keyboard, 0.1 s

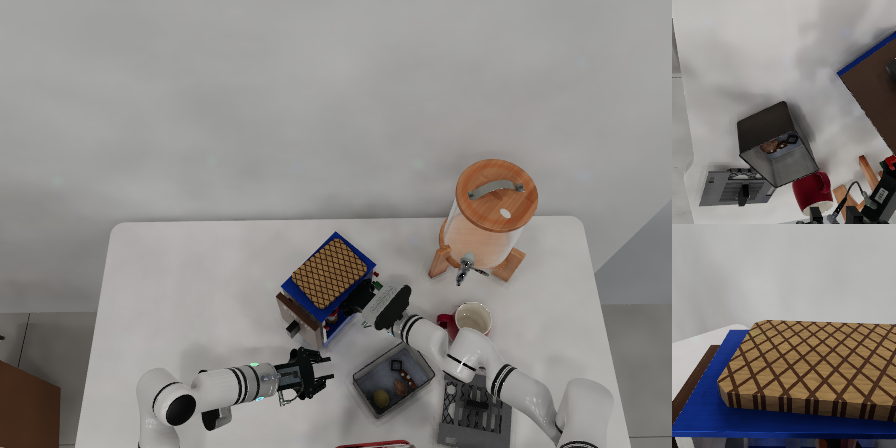R -1 1205 437, -65 50 58, 67 0 75, 9. L -30 1109 243, 67 68 28, -20 -20 96, 24. Camera 1328, -1 90 44, 100 1 0

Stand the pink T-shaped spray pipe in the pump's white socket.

R> f3 x9
